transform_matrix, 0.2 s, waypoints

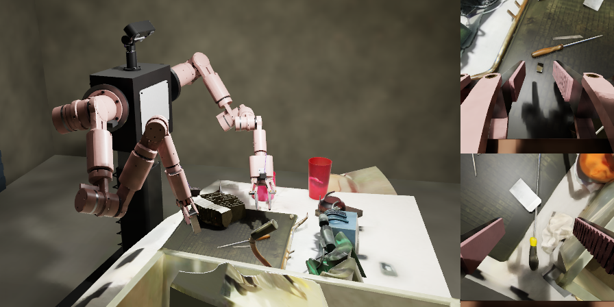R 391 -432 174, 29 3 -96, 64 -75 17, 81. L 497 -57 92, 25 -58 -77, -92 -39 0, 37. Camera 940 -1614 885, -32 88 -34, 94 34 0
right matrix: 0.714 0.636 0.295 0.391 0.657 -0.753 0.032 -0.432 0.242 0.171 -0.955 0.174; gripper: 0.081
left matrix: 0.301 -0.920 0.250 0.497 -0.712 -0.392 -0.582 -0.057 0.634 -0.003 -0.774 0.092; gripper: 0.037

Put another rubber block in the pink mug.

right matrix: 0.713 0.636 0.295 0.391 0.658 -0.753 0.032 -0.432 0.243 0.171 -0.955 0.174
left matrix: 0.297 -0.923 0.244 0.500 -0.709 -0.384 -0.591 -0.068 0.640 0.002 -0.768 0.068; gripper: 0.038
